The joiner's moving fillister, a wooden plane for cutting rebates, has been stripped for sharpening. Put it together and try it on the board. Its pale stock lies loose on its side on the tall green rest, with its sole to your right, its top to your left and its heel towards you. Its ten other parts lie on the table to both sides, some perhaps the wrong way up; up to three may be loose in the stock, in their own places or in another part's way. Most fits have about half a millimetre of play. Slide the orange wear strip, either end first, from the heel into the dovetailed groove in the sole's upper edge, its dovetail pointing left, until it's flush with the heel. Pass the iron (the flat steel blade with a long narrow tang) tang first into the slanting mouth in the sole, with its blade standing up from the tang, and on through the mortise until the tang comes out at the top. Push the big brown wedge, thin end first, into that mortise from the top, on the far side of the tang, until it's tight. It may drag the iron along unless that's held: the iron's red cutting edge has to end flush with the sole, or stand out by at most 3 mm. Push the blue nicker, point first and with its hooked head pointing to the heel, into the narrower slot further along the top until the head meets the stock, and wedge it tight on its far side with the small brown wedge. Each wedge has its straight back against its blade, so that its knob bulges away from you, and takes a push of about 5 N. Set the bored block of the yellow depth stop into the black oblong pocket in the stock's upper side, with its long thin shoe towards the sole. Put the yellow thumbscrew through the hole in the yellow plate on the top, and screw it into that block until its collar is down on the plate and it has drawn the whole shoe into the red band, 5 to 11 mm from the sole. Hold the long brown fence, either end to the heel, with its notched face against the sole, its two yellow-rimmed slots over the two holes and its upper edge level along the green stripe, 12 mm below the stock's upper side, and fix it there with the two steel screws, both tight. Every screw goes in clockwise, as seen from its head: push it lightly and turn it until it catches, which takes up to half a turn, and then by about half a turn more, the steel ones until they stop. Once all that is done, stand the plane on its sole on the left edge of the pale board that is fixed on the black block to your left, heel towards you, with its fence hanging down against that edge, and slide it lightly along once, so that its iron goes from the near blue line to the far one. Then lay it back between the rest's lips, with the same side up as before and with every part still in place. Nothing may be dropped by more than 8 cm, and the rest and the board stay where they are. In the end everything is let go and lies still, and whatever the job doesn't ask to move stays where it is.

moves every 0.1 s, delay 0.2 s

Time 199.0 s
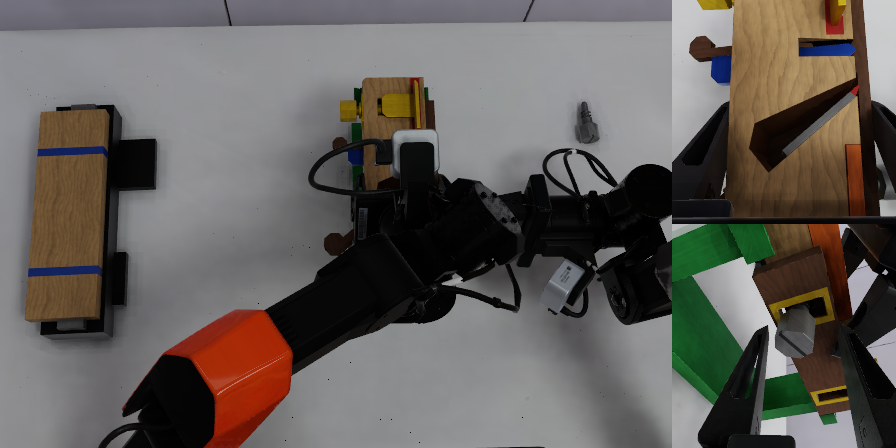C572 R531700309400499500501405533042 L516696322500565576600500500080

R500497499
R500498499500500500460
R500499499500500501460
R500499500500500500473
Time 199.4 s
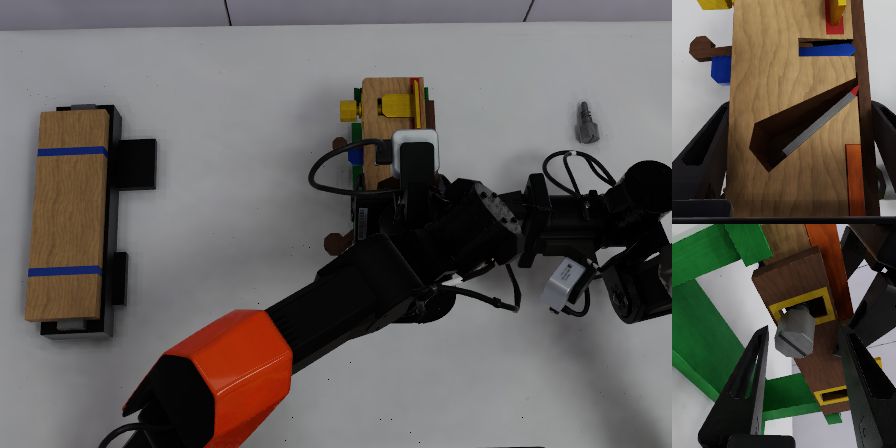C572 R531700309400500500500406535027 L516696322500565576600500500080

R500499500501500500480
R500499500500500500480
R500500500500500500480
R498500500
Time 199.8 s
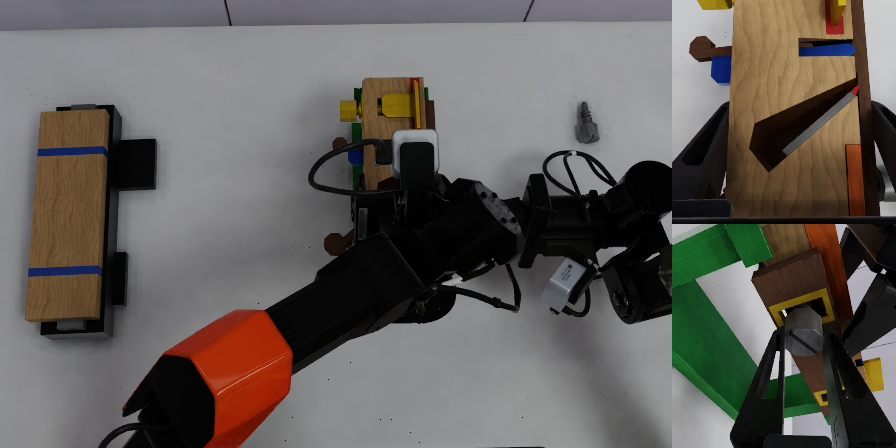C572 R531700309400500500500406535021 L516696322500565576600500500080

R497501500
R496501500
R496501500
R496500500
R496500500
R497501500
R497501500
R498500500
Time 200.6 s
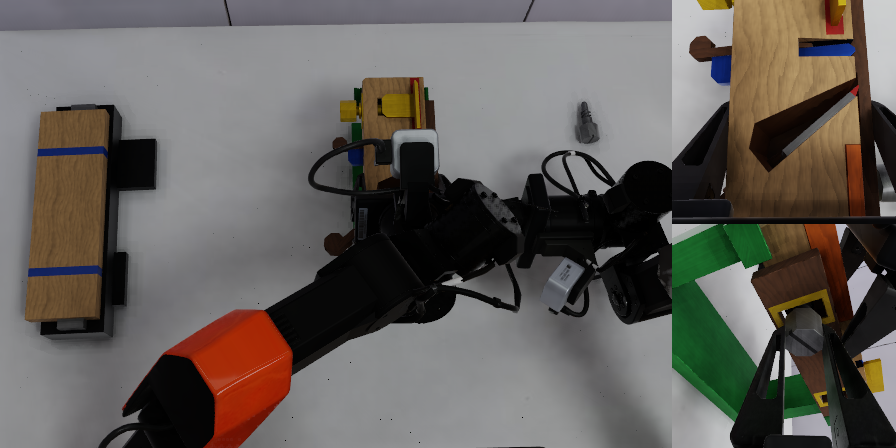C572 R530700309400500500500406535021 L516696322500565576600500500080

R498500500
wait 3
R498500500
R497500500
R497500500479500501490
R496500500458500501490
R497500500453500501490
R498500500452500501490
R498500500452500501490
R498500500452500500490
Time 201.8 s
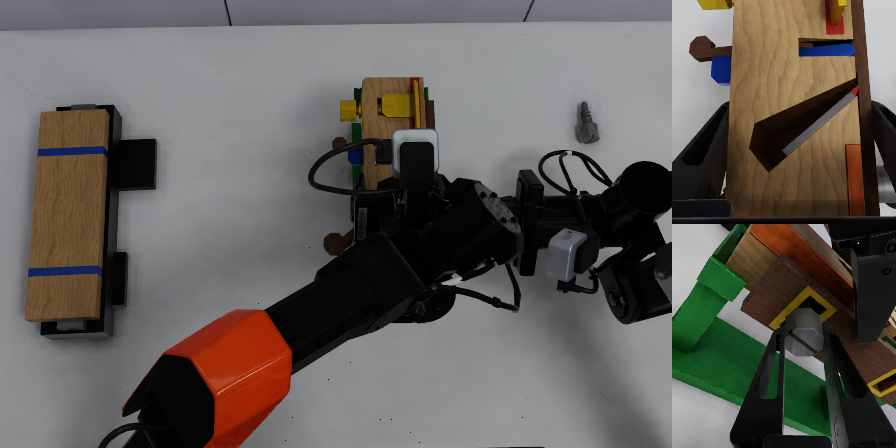C572 R530700309400500500500441581022 L516696322500565576600500500080

R498500500452500500490
R498501501450500501490
R498500500451500501490
R499500500453500501490
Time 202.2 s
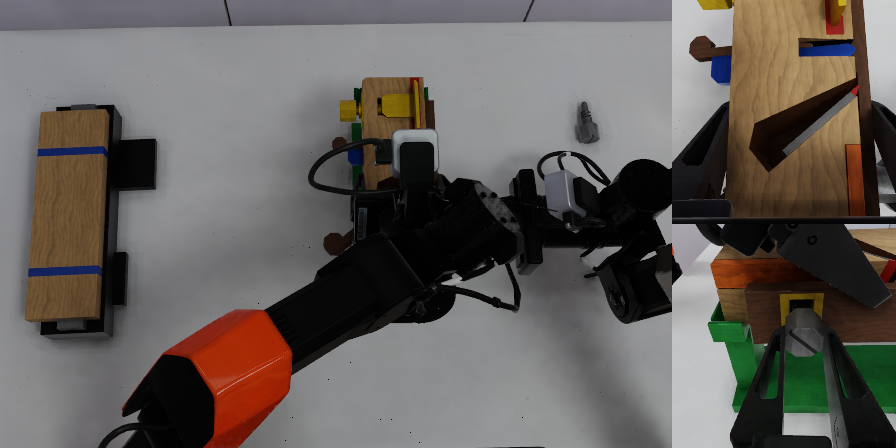C572 R529699310400500499499522598022 L516696322500565576600500500080

R499500500452500501490
R499500500452500501490
R499500500452500500490
R499500500452500500490
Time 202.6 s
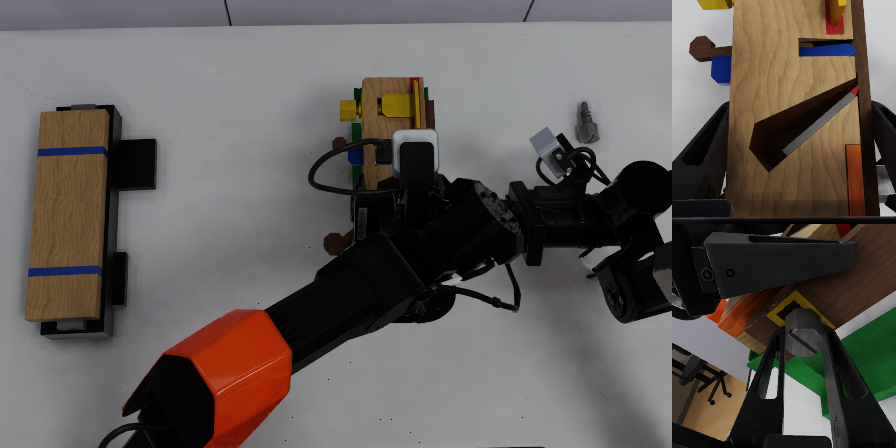C572 R529700310400500499499576565022 L516696322500565576600500500080

R499501500451501501490
R499501500452501501490
R499501500452500501490
R499500500452500501490
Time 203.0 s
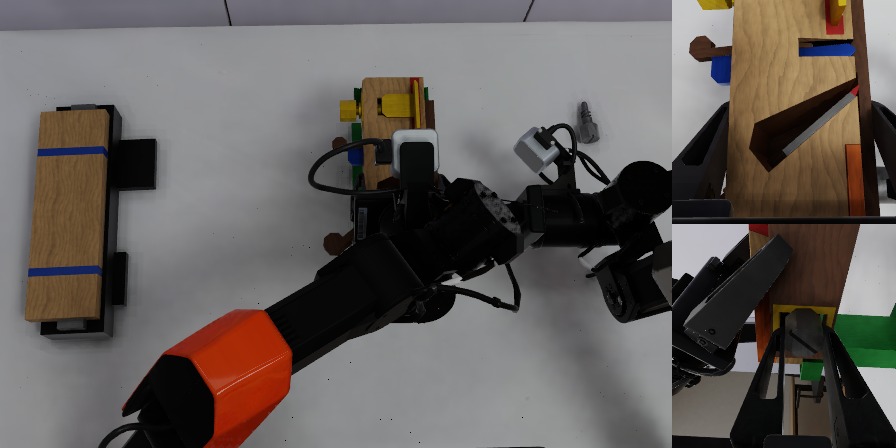C572 R529700310400499499500599488022 L516696322500565576600500500080

R499500500452500501490
R498500500452500500490
R498500500452500500490
R498501500451501501490
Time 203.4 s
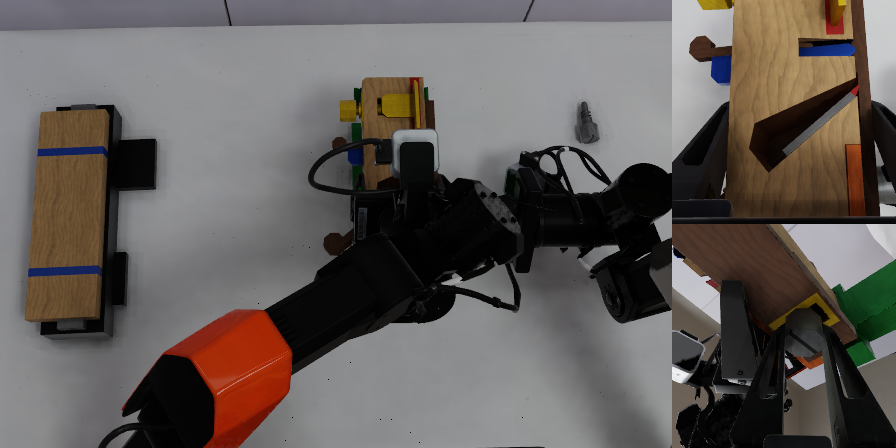C572 R529700310400499499500572431022 L516696322500565576600500500080

R498501500472501501514
R499501500494501500511
R499501500500500500508
R503501500
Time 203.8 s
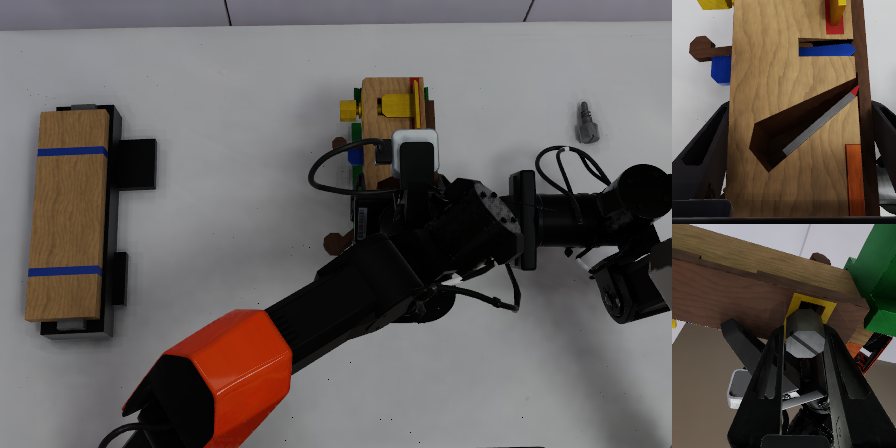C572 R528700310400499500500529404032 L516696322500565576600500500080

R503502500
R503502500
R504502499
R505502498498500499500
R505501499521500499500
R503501500544500499500
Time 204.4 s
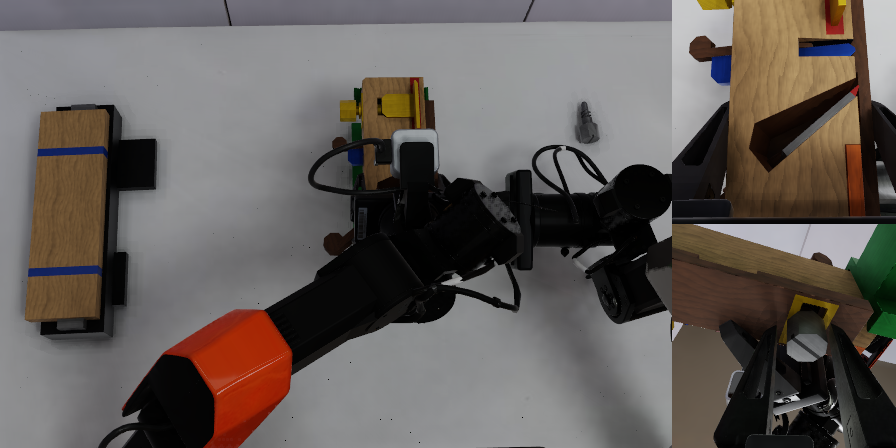C572 R528700310400499500500529404032 L516696322500565576600500500080

R502500500551500499500
R502500499551500499500
R502499499550500499500
R502499499550500499500
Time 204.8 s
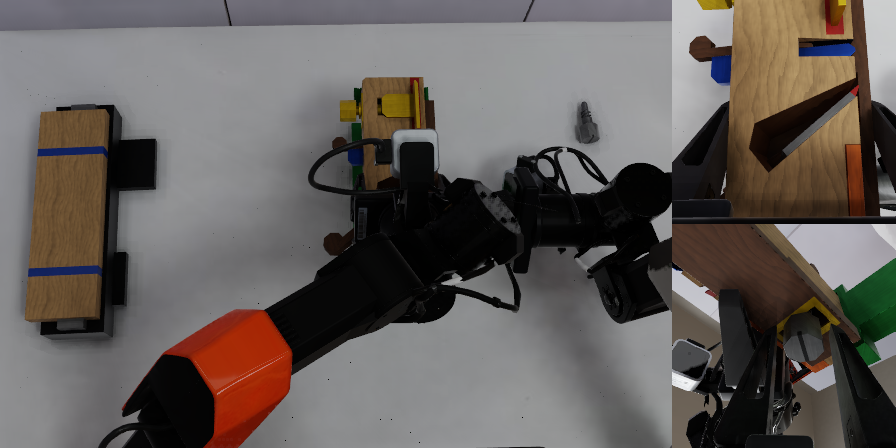C572 R528700311400499499500585447032 L516696322500565576600500500080

R502500499551500499500
R502500499551500499500
R502500499550500499500
R502500499550500499500
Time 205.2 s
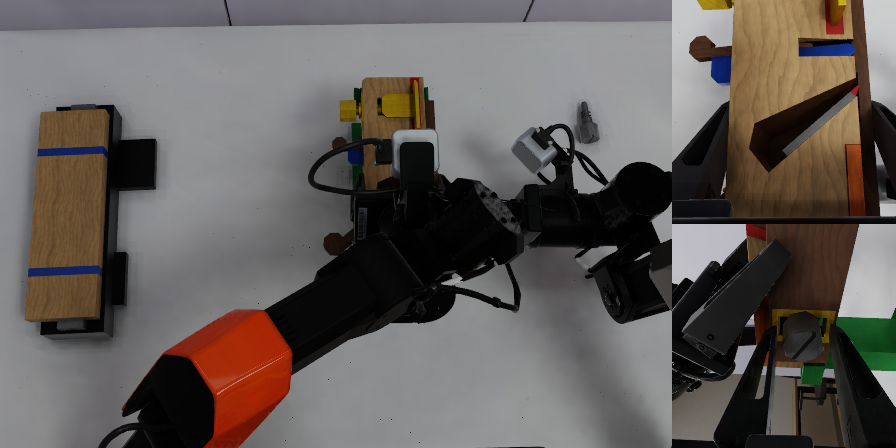C572 R528700310400500499499599514032 L516696322500565576600500500080

R502500499550500499500
R502500499550500499500
R502500499527500499469
R502500499505500500469
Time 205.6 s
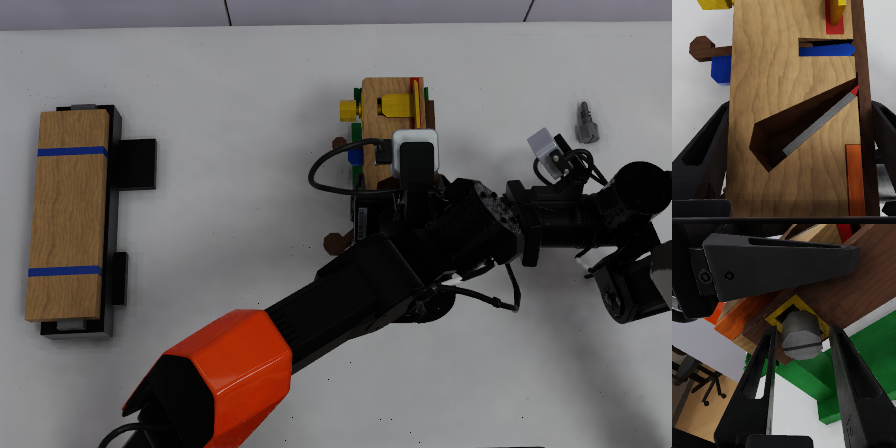C572 R528699310400500499499560580032 L516696322500565576600500500080

R502500500499500500480
R501500500500500500480
R502500500500500500480
R502500500482500500490
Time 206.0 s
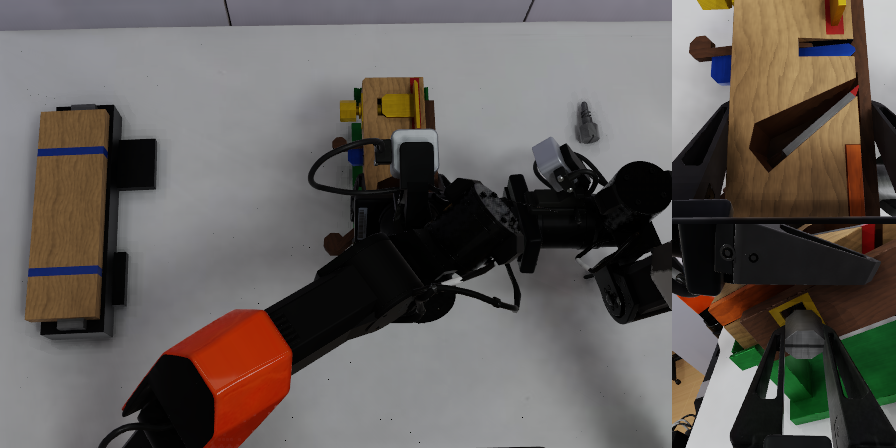C572 R528699310400500499499548588022 L516696322500565576600500500080

R502500501464500500490
R501500500459500500490
R501501500459500501490
R501501500458500501490
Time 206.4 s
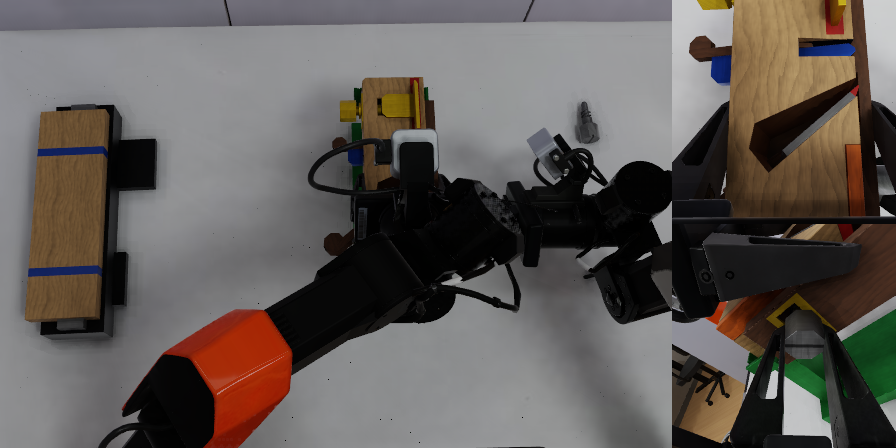C572 R528699310400500499499579561022 L516696322500565576600500500080

R501500500460500501490
R501500500460500500490
R501499500460500500490
R501500500474500500490
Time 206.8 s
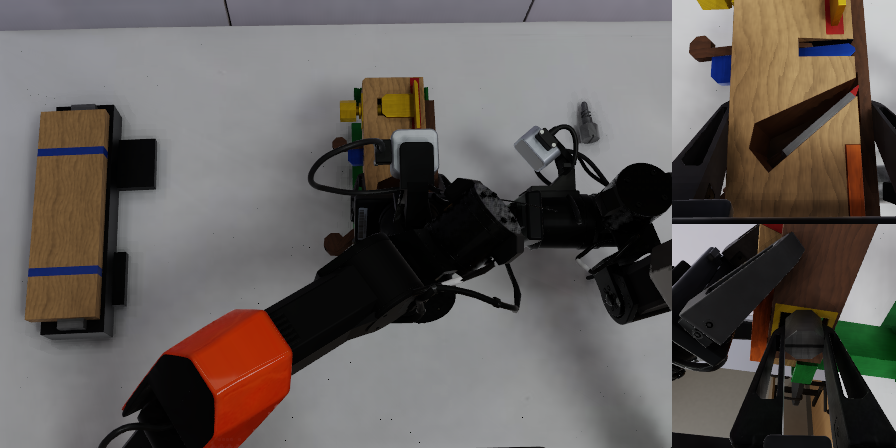C572 R528700310400499499499600506022 L516696322500565576600500500080

R501501500493500500490
hold
hold
R501500500499500500519
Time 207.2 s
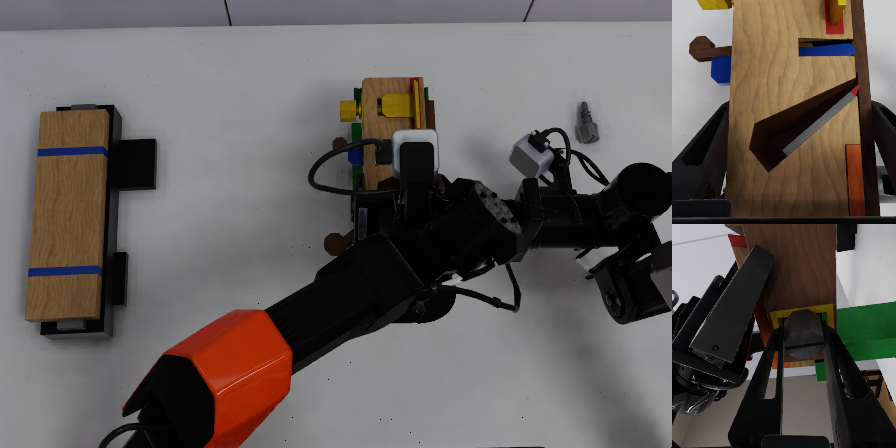C572 R529700310400500499500599484023 L516696322500565576600500500080

R501500500499500500519
R501500500500500500514
hold
hold
hold
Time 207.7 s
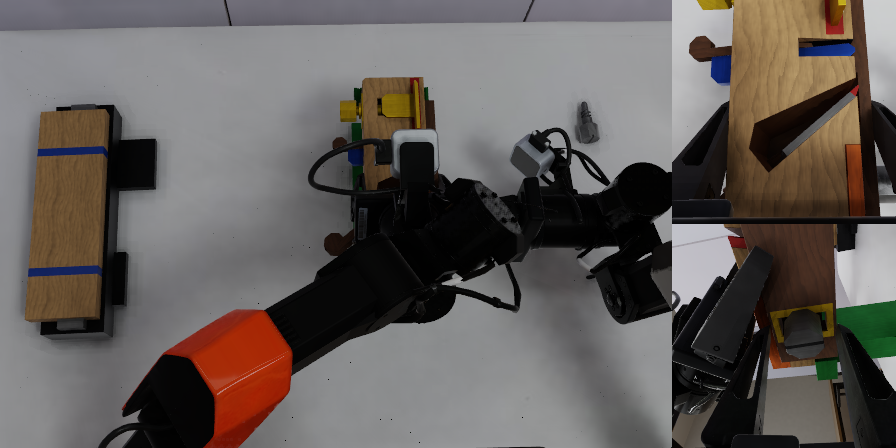C572 R529700310400500499500599483040 L516696322500565576600500500080

hold
R503500500
R506499500
R506499500
R503499500
hold
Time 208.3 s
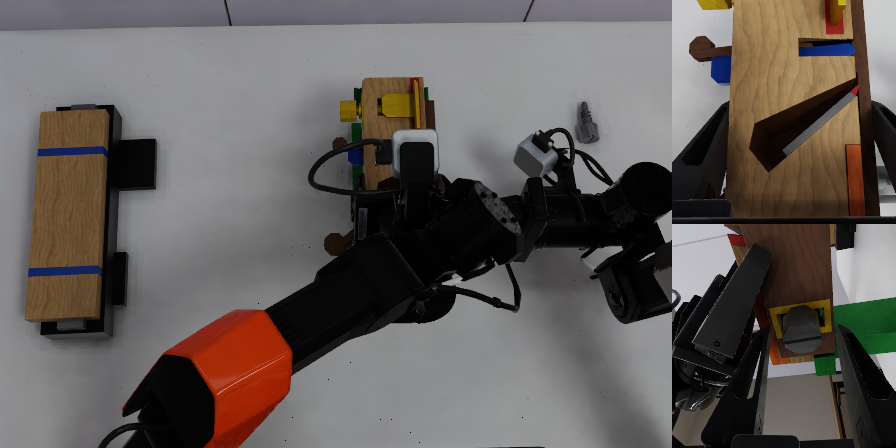C572 R530700310400500499500599483040 L516696322500565576600500500080

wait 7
R512499501
R524499503502502500500
R529498516507509499500
R527497524510512497500
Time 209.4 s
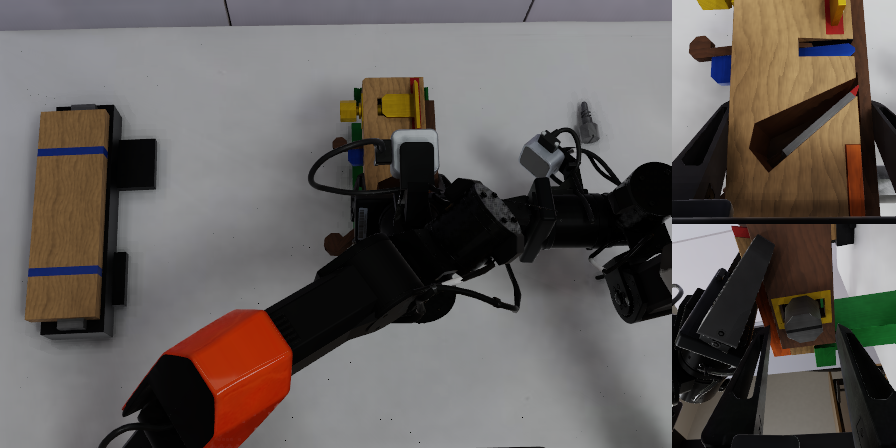C572 R535699311400500499500599484040 L516696322500565576600500500080

R525496526510514496500
R524495527511515496500
R523497525511515495500
R523499524511515494500
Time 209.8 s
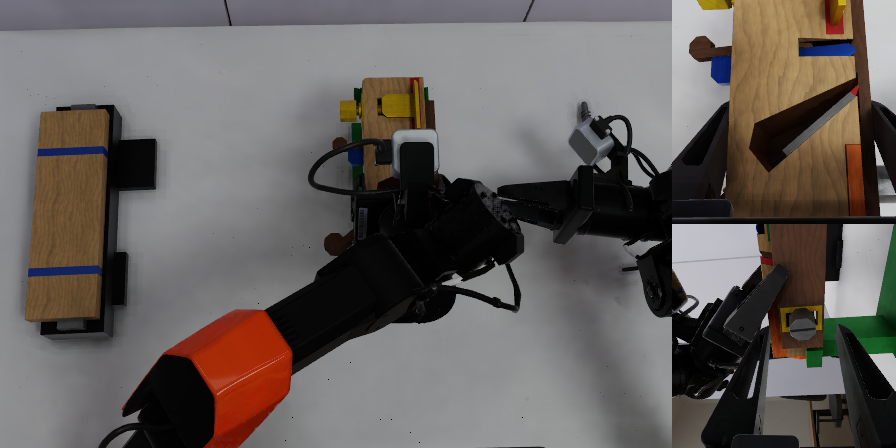C572 R545699319402503517503600499040 L516696322500565576600500500080

R522500522510514492500
R522501521510513491500
R521501520509513491500
R521503519509513490500
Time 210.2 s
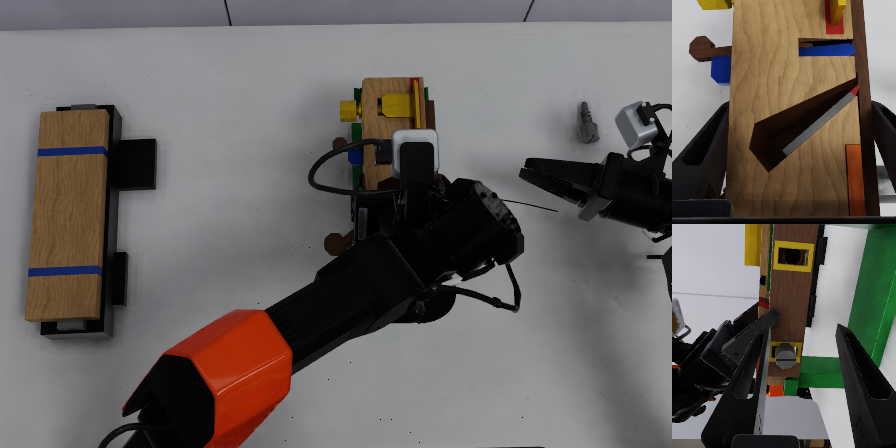C572 R553699328407508536514598513040 L516696322500565576600500500080

R520505517509513489500
R520505516508512489500
R518507514507511488500
R518509513507511487500
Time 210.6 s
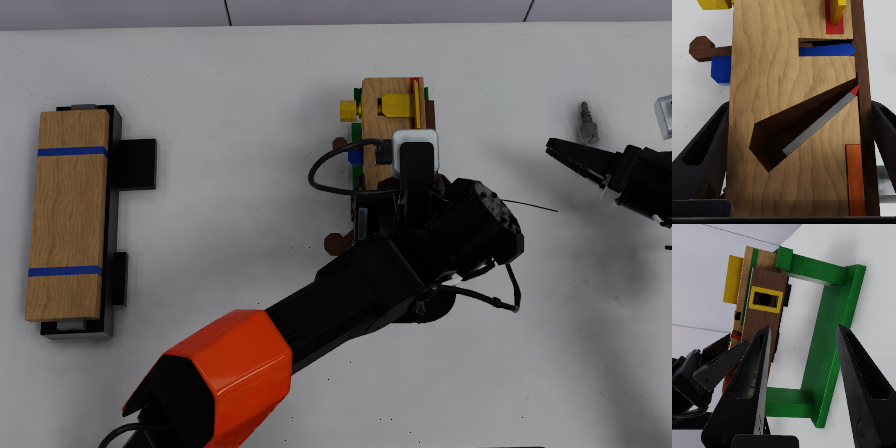C572 R560701334416514552529593521040 L516696322500565576600500500080

R516509511506511486500
R515511509505510485500
R513512507505509485500
R512512506504508485500
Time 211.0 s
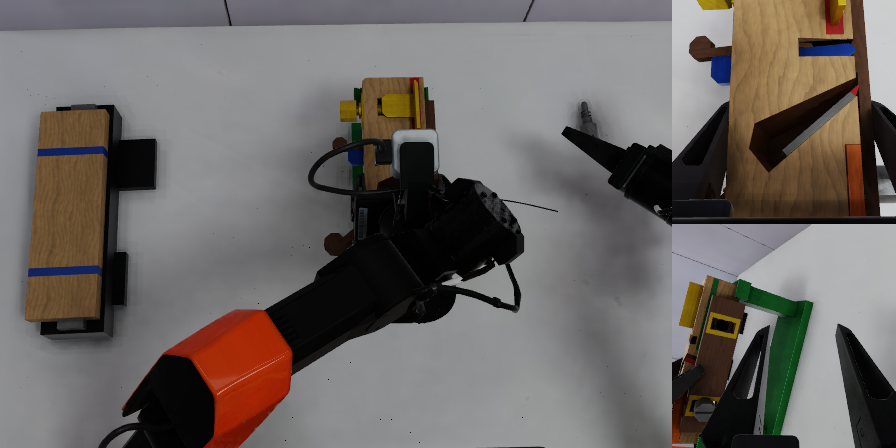C572 R568704340430524568553581525040 L516696322500565576600500500080

R511514505503508484500
R510514504503507483500
R507514502502506483500
R507514501501506483500
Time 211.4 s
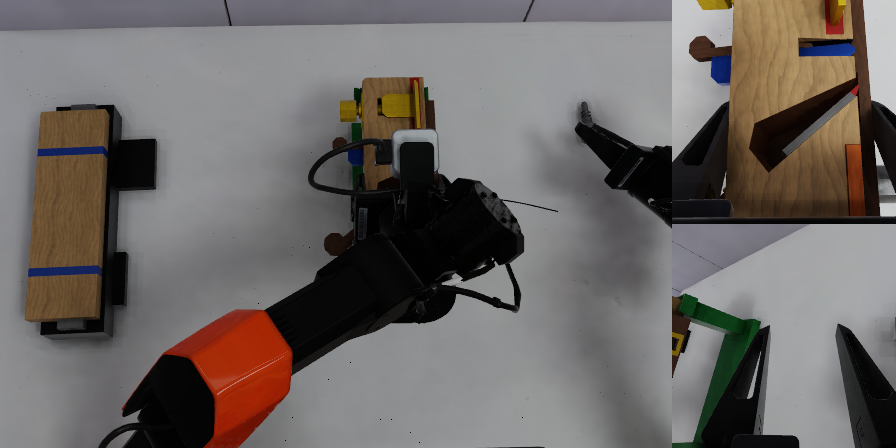C572 R574708343444532577570567523040 L516696322500565576600500500080

R506515499501505483500
R505515499501505483500
R505515498500505482500
R503515497500504482500
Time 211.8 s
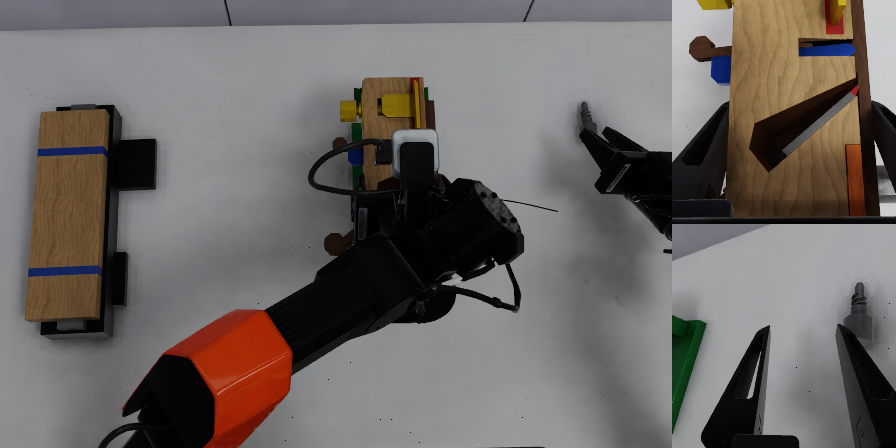C572 R578714344464541583588544517040 L516696322500565576600500500080

R500511497499502489500
R499510496499501490500
R502510497499502487500
R501509496499502489500
